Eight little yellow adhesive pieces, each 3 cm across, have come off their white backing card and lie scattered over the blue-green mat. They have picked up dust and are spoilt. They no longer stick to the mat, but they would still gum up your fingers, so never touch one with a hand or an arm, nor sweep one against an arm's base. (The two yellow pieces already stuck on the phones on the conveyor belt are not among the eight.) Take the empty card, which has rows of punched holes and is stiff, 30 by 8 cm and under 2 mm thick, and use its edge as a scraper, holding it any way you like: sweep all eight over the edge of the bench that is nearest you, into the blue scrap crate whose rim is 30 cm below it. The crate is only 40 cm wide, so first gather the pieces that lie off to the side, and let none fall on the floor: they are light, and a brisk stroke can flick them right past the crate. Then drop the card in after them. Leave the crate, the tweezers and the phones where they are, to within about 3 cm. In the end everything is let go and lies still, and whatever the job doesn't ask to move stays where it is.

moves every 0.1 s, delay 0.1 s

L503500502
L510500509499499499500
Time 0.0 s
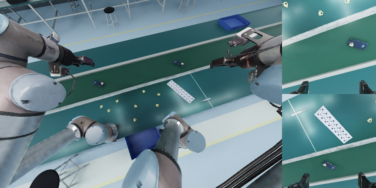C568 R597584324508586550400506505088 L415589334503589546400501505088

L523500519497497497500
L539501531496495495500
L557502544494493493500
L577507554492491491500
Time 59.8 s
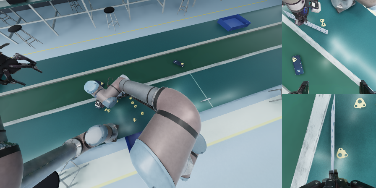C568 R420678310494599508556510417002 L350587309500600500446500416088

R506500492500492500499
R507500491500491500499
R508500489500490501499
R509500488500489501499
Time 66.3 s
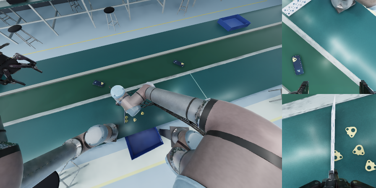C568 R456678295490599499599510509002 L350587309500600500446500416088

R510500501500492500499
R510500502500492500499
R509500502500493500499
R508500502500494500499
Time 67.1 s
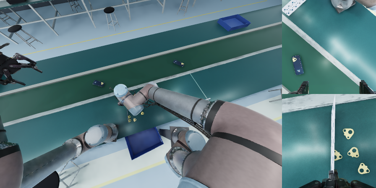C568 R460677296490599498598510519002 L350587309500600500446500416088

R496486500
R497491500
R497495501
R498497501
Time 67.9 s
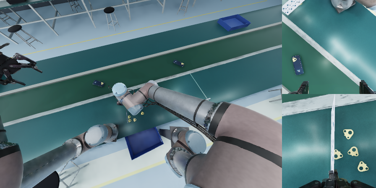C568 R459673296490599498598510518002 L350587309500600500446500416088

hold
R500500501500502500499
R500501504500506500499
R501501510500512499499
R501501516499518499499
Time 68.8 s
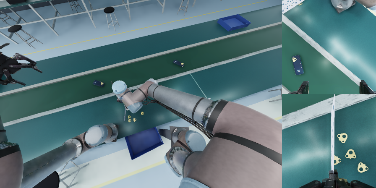C568 R459673301490600500599510496002 L350587309500600500446500416088

R506502543500547499499
R506502545500550499499
R507502546500552499499
R508502547500553500499
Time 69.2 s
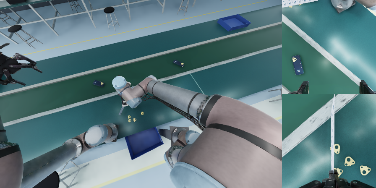C568 R460673311492600503591508459002 L350587309500600500446500416088

R509503546501552500499
R510503544501550500499
R510503541501546500499
R510503537501542501499
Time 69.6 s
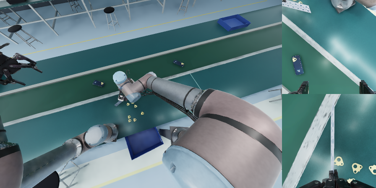C568 R461673322494600507565509425002 L350587309500600500446500416088

R509503532501536501499
R508503526501529501499
R506502519501521501499
R504502513500514500499
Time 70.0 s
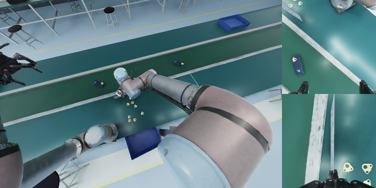C568 R463673330496599509538510408002 L350587309500600500446500416088

R502502507500508500499
R501502504500504500499
R501502502
R501502501
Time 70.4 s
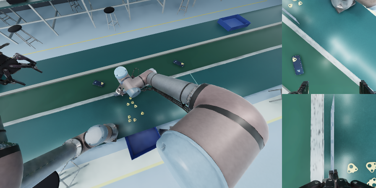C568 R464673332496599510530511405002 L350587309500600500446500416088

R501502501
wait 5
R500504499
R500508499
R500511499
R500510499
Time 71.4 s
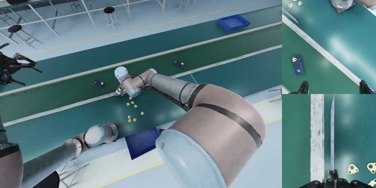C568 R464675332496599510530511405002 L350587309500600500446500416088

R500508496
R501505494
R502504492
R502503491
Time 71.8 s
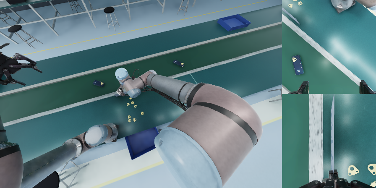C568 R464677332496599510530510405002 L350587309500600500446500416088

R502501491
R502500491
R502500492
R501500493
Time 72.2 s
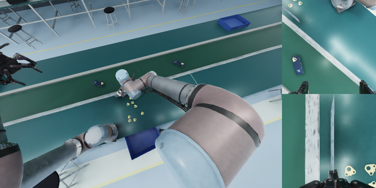C568 R465678330496599510530510405002 L350587309500600500446500416088

R501499493
R501499494
R501499494
R501500495
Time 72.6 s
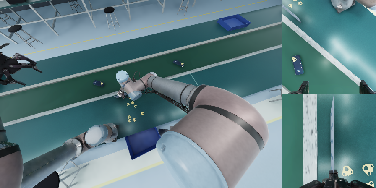C568 R465678328496599510530510405002 L350587309500600500446500416088

R501500495
R501500495
R501500495
R501500494
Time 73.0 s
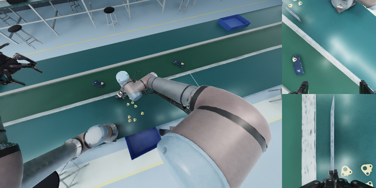C568 R465678328496599510530511405002 L350587309500600500446500416088

R501500494
R501501494
R501501494
R501501494
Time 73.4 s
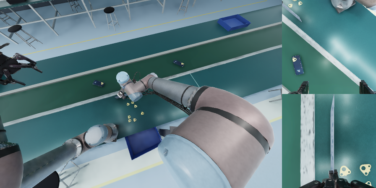C568 R466678327496599510530511405002 L350587309500600500446500416088

R501501494
R501501495
R501501496
R500501496
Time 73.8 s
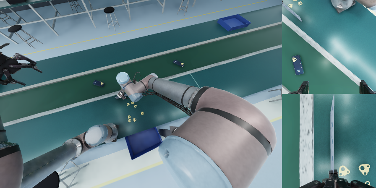C568 R466678326496599510530511405002 L350587309500600500446500416088

R500501497
R500501497
R500501497
R500501497
R500501497
R500501497
R500501497
R500501497
R500501497
R500501497
R501500496
R501500494
R502500492
R502500490
R503500488
R503500487
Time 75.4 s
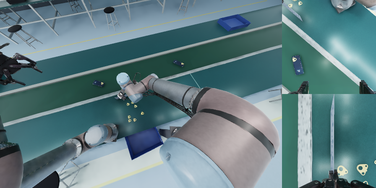C568 R466678325496599510530511405002 L350587309500600500446500416088

R504500484
R504500483
R505500480
R505500479
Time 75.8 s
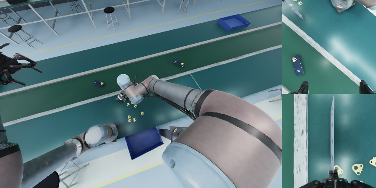C568 R467678322496599510530511405002 L350587309500600500446500416088

R506500477
R506500476
R507500475
R507500474
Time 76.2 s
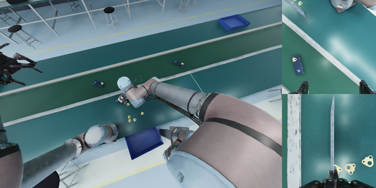C568 R469678317496599510530511405002 L350587309500600500446500416088

R507500474
R507500474
R507500474
R506500477
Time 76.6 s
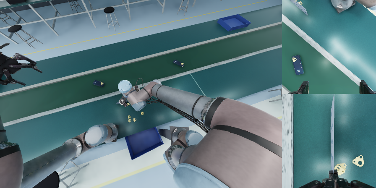C568 R471678311496599510530511405002 L350587309500600500446500416088

R506500476
R506500476
R506500476
R507500475
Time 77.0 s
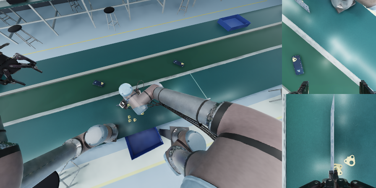C568 R472678306496599510530511405002 L350587309500600500446500416088

R507500475
R507500474
R507500474
R506500476
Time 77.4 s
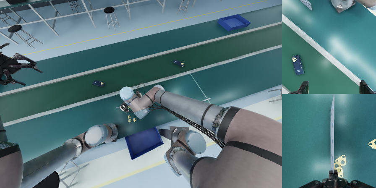C568 R474678300496599510530511405002 L350587309500600500446500416088

R506500476
R506500476
R507500476
R507500475
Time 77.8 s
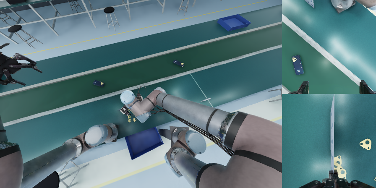C568 R476678295496599510530511405002 L350587309500600500446500416088

R507500475
R507500475
R507500475
R506500476
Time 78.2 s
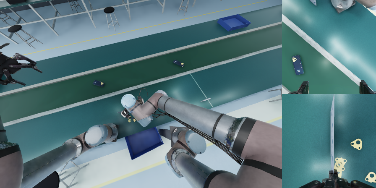C568 R477678289496599510530511405002 L350587309500600500446500416088

R507500476
R507500476
R507500476
R507500475
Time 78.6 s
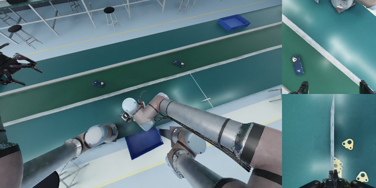C568 R479678284496599510530511405002 L350587309500600500446500416088

R507500475
R507500475
R507500475
R506500477
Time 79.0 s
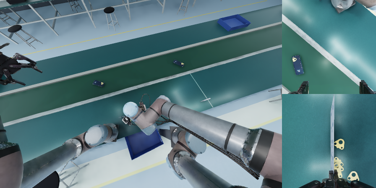C568 R481678278496599510530511405002 L350587309500600500446500416088

R506500477
R507500476
R507500476
R507501475
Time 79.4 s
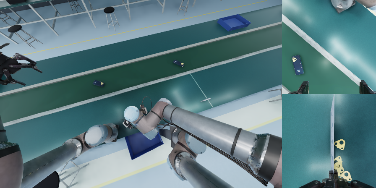C568 R482678273496599510530511405002 L350587309500600500446500416088

R507501475
R507501475
R507501474
R507501476
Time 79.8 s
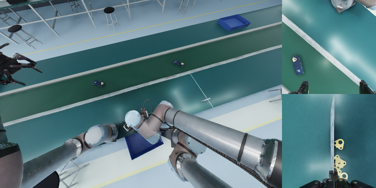C568 R484678267496599510530511405002 L350587309500600500446500416088

R507500476
R507500476
R508500475
R508500474
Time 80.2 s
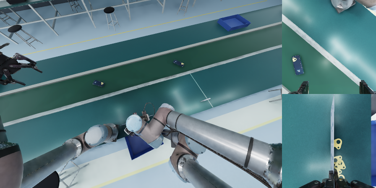C568 R486678262496599510530511405002 L350587309500600500446500416088

R508501474
R508501474
R508501474
R507501476
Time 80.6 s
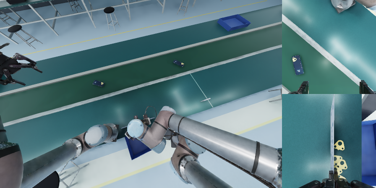C568 R487678256496599510530511405002 L350587309500600500446500416088

R507501478
R506500480
R506500482
R505501483
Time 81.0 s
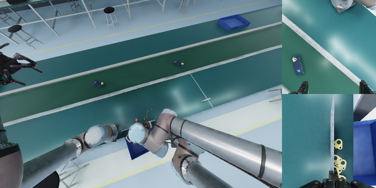C568 R489678251496599510530511405002 L350587309500600500446500416088

R505501484
R504501485
R505501485
R504501486
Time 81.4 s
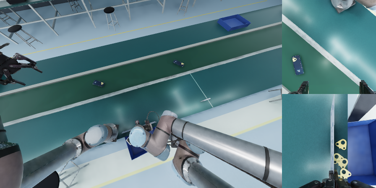C568 R490678248496599510530511405002 L350587309500600500446500416088

R505501486
R504501487
R504501487
R504501487
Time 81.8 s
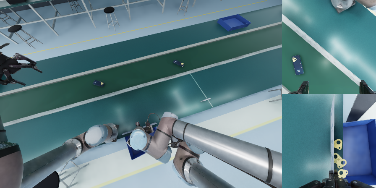C568 R491678245496599510530511405002 L350587309500600500446500416088

R504501488
R504501488
R504501489
R504501490
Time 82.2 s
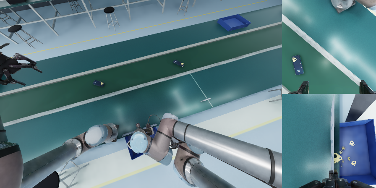C568 R491678243496599510530511405002 L350587309500600500446500416088

R504501490
R504501490
R504501489
R504500489
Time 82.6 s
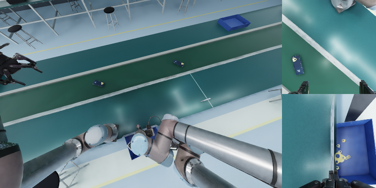C568 R492678241496599510530511405002 L350587309500600500446500416088

R505501485
R506501482
R507501480
R507501478502500500499
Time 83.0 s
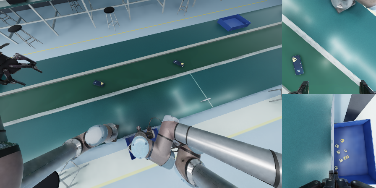C568 R493678238496599510530511405002 L350587309500600500446500416088

R506502477505500501499
R504500478508500502499
R504501477510500503499
R504501477510500503499
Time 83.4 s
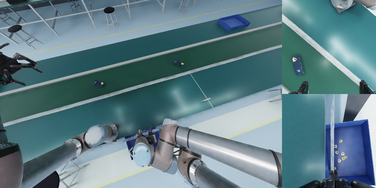C568 R495678232496599513530514406002 L350587309500600500446500416088

R503501481508500503499
R503501481509500503499
R503501481509500503499
R503501480509500503499
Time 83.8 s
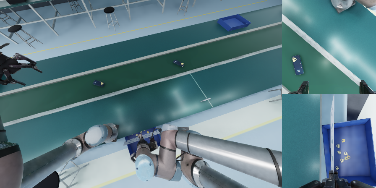C568 R496679228493598521529522407002 L350587309500600500446500416088

R503501480509500503499
R503501481509500503499
R503501483508500502499
R503500485507501502499
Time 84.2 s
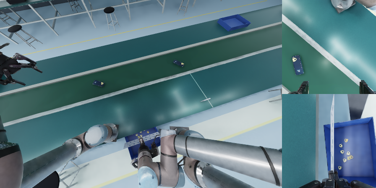C568 R496679223491595528529530409002 L350587309500600500446500416088

R502500487506501502499
R502500488506500502499
R501499489506500502499
R500499489505500502499
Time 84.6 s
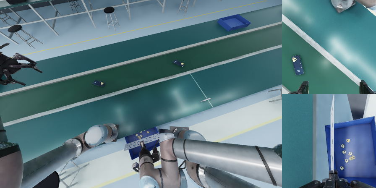C568 R497679220489594534528535411002 L350587309500600500446500416088

R500499490505500502499
R500500491504500502499
R500500492504500502499
R500500492503500501499
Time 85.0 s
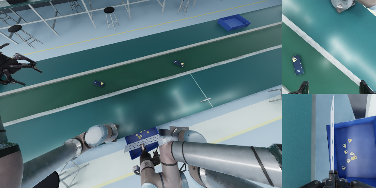C568 R498680217488592537528539412002 L350587309500600500446500416088

R500499493503500501499
R500499494503500501499
R500499494
R500499495
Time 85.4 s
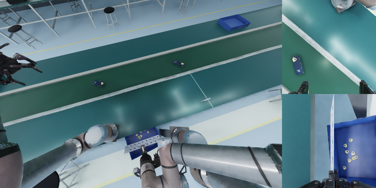C568 R498680216487591540527542413002 L350587309500600500446500416088

R500499495502500501499
R500499496
R500499496502500501499
R499499496
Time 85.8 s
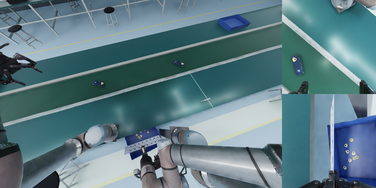C568 R498680215487590541527543414002 L350587309500600500446500416088

R499499496502500501499
R499500495
R500500495502501501499
R500500495
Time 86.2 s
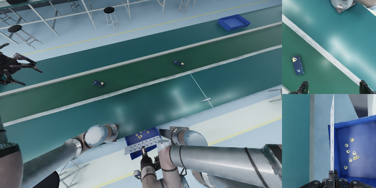C568 R498680214486589543527545415002 L350587309500600500446500416088

R500499496502501501499
R500499497
R499499498
hold
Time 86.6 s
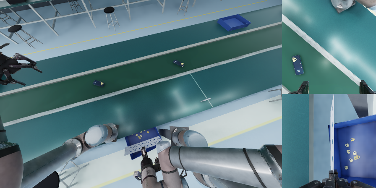C568 R499680213486589544526546415002 L350587309500600500446500416088

hold
hold
hold
hold
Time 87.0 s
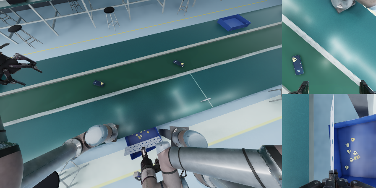C568 R498680213486588544526547415002 L350587309500600500446500416088

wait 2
R501500500500499500521
R501500500500499500521
R501499500500499500540
R501498500500500500540
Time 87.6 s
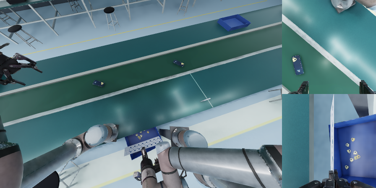C568 R498679213485588544526547416007 L350587309500600500446500416088

R501493497497500499540
R502489494493500498540
R502484491490500497540
R502481489488500496540
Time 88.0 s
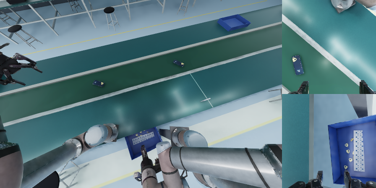C568 R499678212486589542527545415045 L350587309500600500446500416088

R503481489488500496540
R502486491491500497530
R501490494494500498520
R500494496496501499510
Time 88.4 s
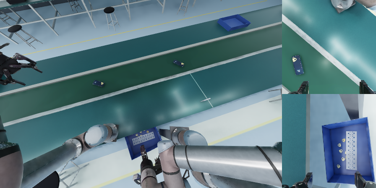C568 R500674210489593534528536411081 L350587309500600500446500416088

R500497498
R500498499
hold
hold
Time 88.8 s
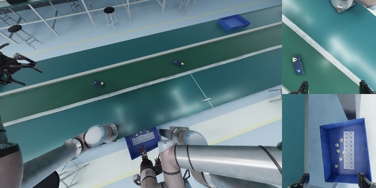C568 R500673209490594532528533410088 L350587309500600500446500416088

hold
hold
hold
hold
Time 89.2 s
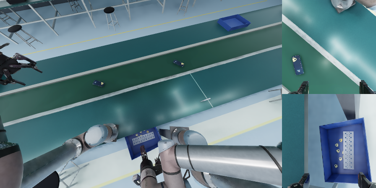C568 R500673209490594531528533410088 L350587309500600500446500416088

hold
hold
hold
hold
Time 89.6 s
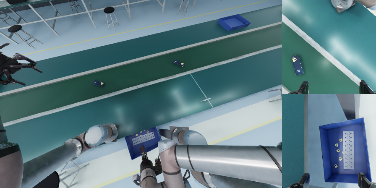C568 R500673209490594531528533410088 L350587309500600500446500416088

hold
hold
hold
hold
